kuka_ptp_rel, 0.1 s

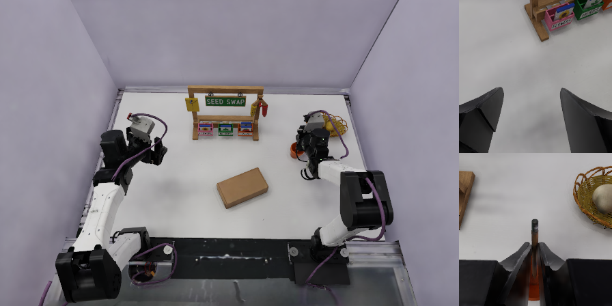R joints 3 92 39 30 -1 -2, 431 -275 104, 91 7 -41, 8 -100 -1, 6. L joints 4 57 40 -11 27 13, 320 268 200, 82 -37 -43, -41 -91 0, 71. Camera -149 10 974, 50 0 -87, 1 -100 1

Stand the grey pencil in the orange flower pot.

R: GRIP(0.0)
L: GRIP(72.3)
